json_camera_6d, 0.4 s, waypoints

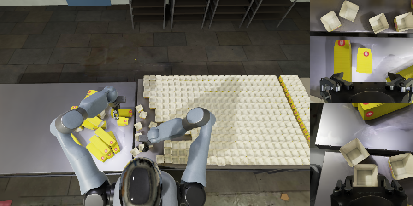R -97 354 1277, -33 50 80, -10 -86 50, 54. L -285 91 1282, 0 50 87, 3 87 -50, 103. Camera 1328, 0 -50 -87
{"right": {"position": [-0.097, 0.354, 1.277], "rotation": [-0.939, -0.088, -0.332, -0.095, -0.861, 0.499], "gripper": 0.054}, "left": {"position": [-0.285, 0.091, 1.282], "rotation": [1.000, -0.023, 0.017, 0.028, 0.867, -0.497], "gripper": 0.103}}

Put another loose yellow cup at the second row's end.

{"right": {"position": [-0.098, 0.326, 1.230], "rotation": [-0.939, -0.088, -0.334, -0.097, -0.861, 0.499], "gripper": 0.051}, "left": {"position": [-0.285, 0.090, 1.282], "rotation": [1.000, -0.023, 0.017, 0.028, 0.868, -0.496], "gripper": 0.103}}
